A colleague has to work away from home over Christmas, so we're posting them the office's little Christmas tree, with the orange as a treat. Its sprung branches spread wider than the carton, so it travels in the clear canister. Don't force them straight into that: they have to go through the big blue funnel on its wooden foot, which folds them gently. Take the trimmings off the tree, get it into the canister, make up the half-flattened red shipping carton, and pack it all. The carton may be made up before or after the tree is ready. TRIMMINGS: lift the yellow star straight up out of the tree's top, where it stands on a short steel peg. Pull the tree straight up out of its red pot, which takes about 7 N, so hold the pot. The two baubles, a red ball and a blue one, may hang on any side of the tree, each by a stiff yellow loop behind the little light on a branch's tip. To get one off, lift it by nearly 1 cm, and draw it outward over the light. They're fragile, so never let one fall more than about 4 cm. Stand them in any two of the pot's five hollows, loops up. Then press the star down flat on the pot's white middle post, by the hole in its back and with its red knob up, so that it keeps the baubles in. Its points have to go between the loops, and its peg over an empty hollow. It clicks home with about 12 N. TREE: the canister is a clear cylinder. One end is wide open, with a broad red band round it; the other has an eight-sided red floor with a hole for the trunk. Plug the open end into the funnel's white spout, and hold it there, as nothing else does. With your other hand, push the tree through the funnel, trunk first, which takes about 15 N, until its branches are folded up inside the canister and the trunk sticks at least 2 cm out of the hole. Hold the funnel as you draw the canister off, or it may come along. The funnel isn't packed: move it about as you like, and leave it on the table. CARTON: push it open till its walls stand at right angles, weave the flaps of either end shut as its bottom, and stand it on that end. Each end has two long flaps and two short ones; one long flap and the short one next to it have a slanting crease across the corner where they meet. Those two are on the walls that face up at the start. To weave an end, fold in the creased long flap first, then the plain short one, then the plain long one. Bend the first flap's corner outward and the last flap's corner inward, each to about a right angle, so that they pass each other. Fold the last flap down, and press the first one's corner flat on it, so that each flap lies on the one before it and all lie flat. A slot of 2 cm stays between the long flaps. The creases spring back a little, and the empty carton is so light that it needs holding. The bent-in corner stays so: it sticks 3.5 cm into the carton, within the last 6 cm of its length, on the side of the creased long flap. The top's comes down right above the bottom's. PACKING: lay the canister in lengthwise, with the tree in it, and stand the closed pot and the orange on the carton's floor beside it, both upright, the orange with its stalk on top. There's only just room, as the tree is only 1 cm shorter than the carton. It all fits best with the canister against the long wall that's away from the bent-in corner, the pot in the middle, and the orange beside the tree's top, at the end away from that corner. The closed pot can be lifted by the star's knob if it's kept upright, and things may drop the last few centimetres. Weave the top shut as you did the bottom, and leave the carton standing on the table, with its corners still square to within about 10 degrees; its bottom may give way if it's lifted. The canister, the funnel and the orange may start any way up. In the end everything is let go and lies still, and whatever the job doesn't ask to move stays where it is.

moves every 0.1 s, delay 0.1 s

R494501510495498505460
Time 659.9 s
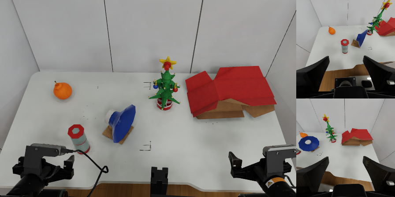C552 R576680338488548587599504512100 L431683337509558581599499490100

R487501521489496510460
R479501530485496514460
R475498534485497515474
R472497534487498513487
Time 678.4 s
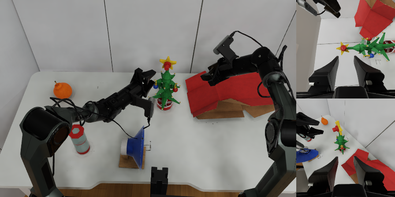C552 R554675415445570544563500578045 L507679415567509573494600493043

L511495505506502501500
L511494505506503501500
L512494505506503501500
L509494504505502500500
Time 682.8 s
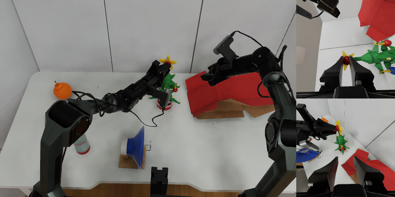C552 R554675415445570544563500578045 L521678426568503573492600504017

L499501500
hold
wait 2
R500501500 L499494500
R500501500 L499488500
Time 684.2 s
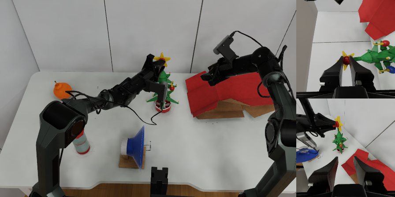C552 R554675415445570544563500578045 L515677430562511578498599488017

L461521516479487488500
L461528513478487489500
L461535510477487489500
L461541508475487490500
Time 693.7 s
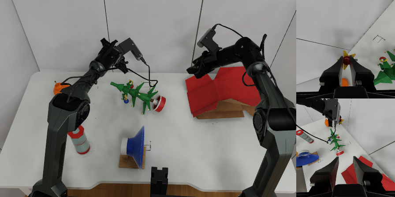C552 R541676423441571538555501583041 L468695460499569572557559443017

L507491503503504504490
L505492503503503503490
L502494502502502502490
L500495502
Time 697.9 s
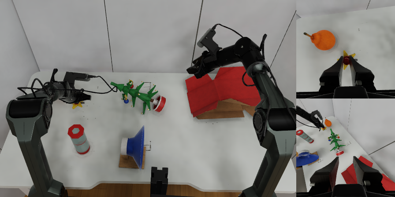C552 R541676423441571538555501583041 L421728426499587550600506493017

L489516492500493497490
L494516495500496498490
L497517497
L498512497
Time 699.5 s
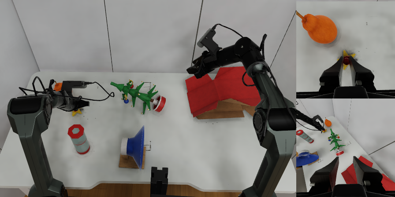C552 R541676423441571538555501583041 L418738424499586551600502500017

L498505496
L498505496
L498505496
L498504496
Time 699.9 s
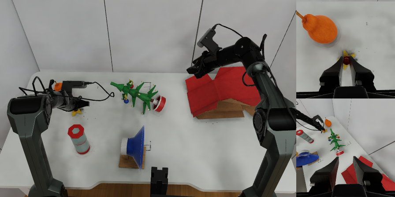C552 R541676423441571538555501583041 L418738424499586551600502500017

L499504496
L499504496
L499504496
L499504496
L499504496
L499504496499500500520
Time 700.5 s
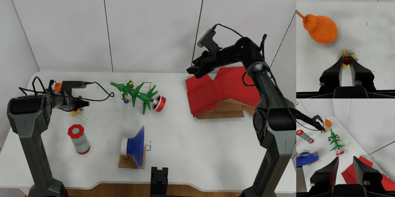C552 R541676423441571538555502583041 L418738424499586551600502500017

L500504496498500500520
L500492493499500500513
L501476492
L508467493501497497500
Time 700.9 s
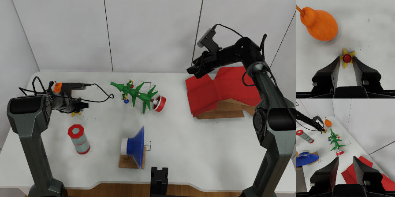C552 R541676423441571538555502583041 L418739422499587550600501500035

L515462496501493494500
L522468500501488490500
L530473503501486487500
L534474507502485485500
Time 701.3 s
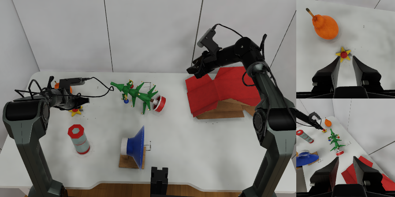C552 R541676423441571538555502583041 L420731420499587550600496508035

L534473510503484485500
L534472510504484485500
L534471510504483485500
L534471510504484485500
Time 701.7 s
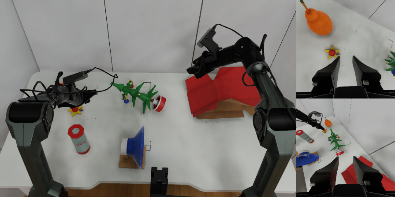C552 R541676423441571538555502583041 L430726422504586550594480527035

L534471510503484485500
L533471509503484484500
L533471509503484484500
L533470509503484484500
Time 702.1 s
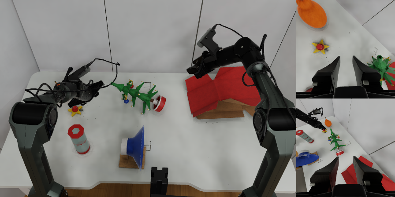C552 R541676423441571538555502583041 L442720424508584553581463546035

L534470509503484484500
L532471508503485485500
L528473507503487487500
L523476506503490490500
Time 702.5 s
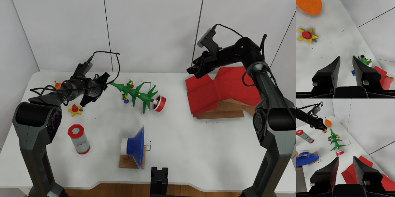C552 R541676423441571538555502583041 L452714426512582556563450560035

L515480505503494494500
L513481505503496495500
L512482505503496495500
L512481504503496495500
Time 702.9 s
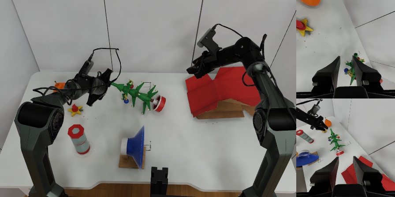C552 R541676423440571538555502583041 L456712427513581558553445564035

L512482504503496496500
L511482504503497496500
L511482504503497496500
L511483504502497496500
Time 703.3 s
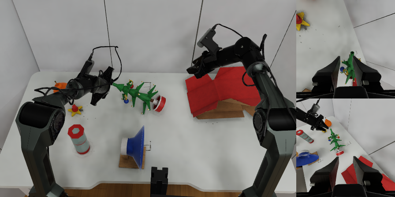C552 R541676423440571538555502583041 L459710428514579559546442567035

L509484504502498497500
L507486503
L505488502
L504489501
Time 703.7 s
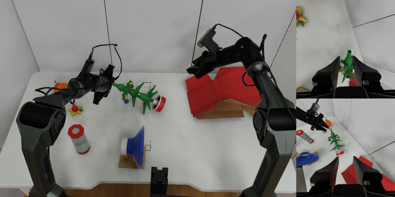C552 R541676423440571538555502583041 L461708429515579560542440568035

L504489502
L503489502
L503489502
L503489502
L503489502
L503489502
L503490501
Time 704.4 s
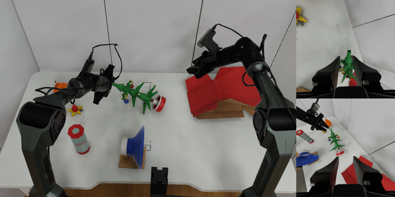C552 R541676423440571538555502583041 L461708429515579560542440568035

L502492501
L501495500
L501497500
L501498500
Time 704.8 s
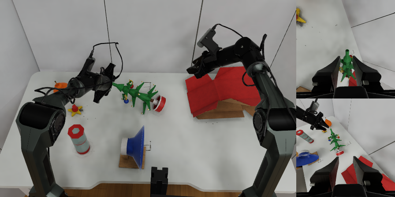C552 R541676423440571538555502583041 L461706429515578561543439567035

L501498500
L500498500
L500498500
L500498500
L500498500
L500498500
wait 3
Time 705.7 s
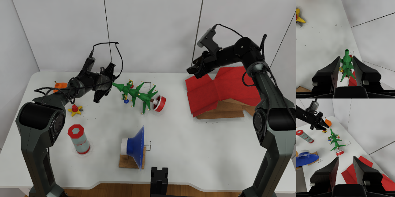C552 R541676423440571538555502583041 L462706429515578561543439567035

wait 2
L502508506501500501500
L503514510
L503517513501499501500
L504517513
L504515512
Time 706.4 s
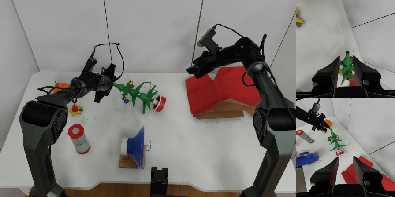C552 R541676423440571538555502583041 L462709431514578561543440567035

L504512510502499499500
L504510509
L504508507
L504508507
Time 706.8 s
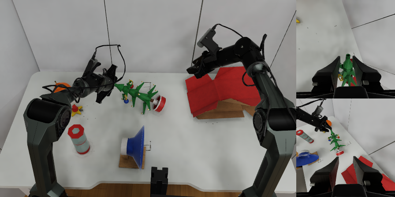C552 R541676423440571538555502583041 L462712433513577562542439567035

L504508507
L504509508
L503508507
L502506505
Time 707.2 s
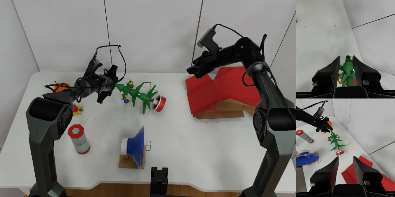C552 R541676423440571538555502583041 L462714435513577562542439567035

L502504504
L502503503501501500465
L502503503501501500465
L502503503501500500480
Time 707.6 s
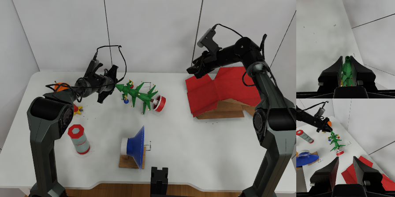C552 R541676423440571538555502583041 L463715435513577562542439567017

L501503502500500500487
L501504502500500500487
L501504502500501500487
L501504502
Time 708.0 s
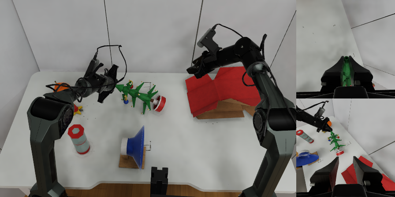C552 R541676423440571538555502583041 L463714436513577563542438567014

L500505502
L500505501
L500505501
L500505501
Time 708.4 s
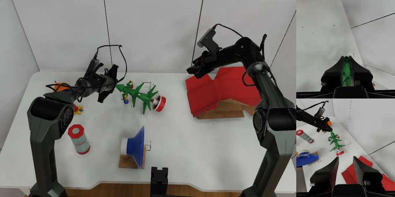C552 R541676423440571538555502583041 L463714436513577563543438566014

L500505501
L500505501
L500505501
L500505501
L500505501
L500505501
L499504501
L499504500
L499503500
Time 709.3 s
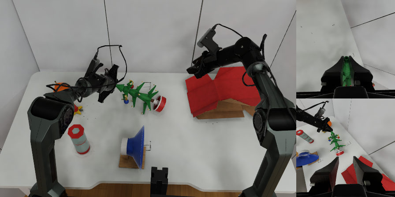C552 R541676423440571538555502583041 L463714436514576563543438566014

L499503500
L499503499
L499503499
L499503499
L499503499
L499503499
L499503500
L499503499
L502496499500501504490
L505490499500502508490
L507484503501503510490
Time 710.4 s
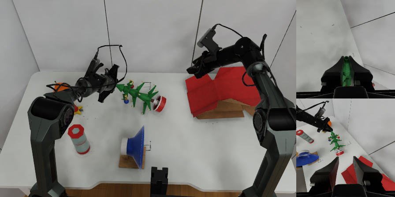C552 R541676423440571538555502583041 L464714436513576563544438565014

L509481506501505511490
L511481509502506511490
L511481511502508510490
L512481513503509510490
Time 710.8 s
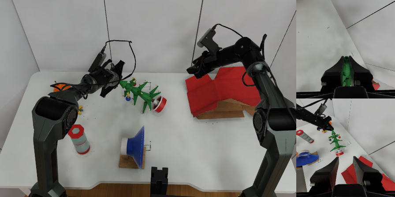C552 R541676423440571538555502583041 L467710438509577564553442562013

L512482513503510510490
L514484513503510510490
L515484513503511509490
L516485512503511509490
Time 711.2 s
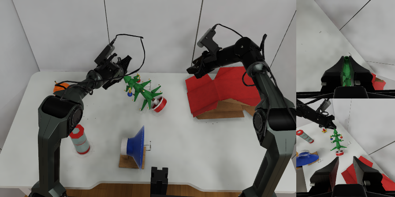C552 R541676423440571538555502583041 L472704444509575565567447552013

L517486512503511508490
L518486511504512508490
L519486510504512508490
L519486510504513508490
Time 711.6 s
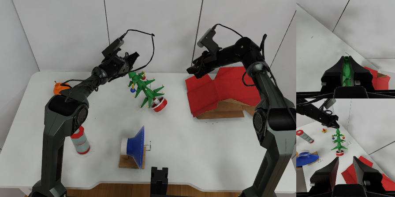C552 R541676423440571538555502583041 L478701448511574567576451542013

L520487509504513508490
L521487508505513507490
L522488507505513507490
L523488507506514507490
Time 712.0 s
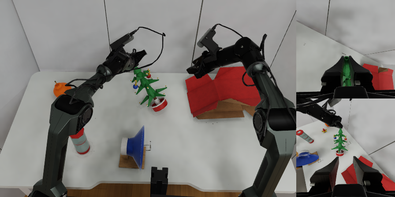C552 R541676423440571538555502583041 L485697452516571568586456526013

L523488506506514507490
L524489504506514506490
L524489503506515506490
L524490502506515506490
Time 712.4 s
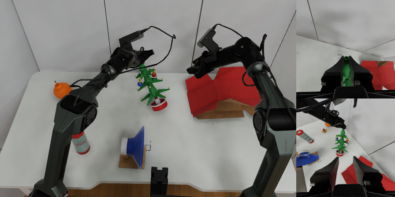C552 R541676423440571538555502583041 L493694454522569569592461508013

L524491501507515506490
L524491499507515505490
L525491499508515504490
L525491498508515504490
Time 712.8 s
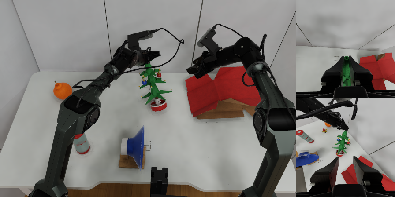C552 R541676423440571538555502583041 L499692454529566569594467493013

L525491498509515504490
L524492496509515503490
L524493495509515503490
L523493494509515502490
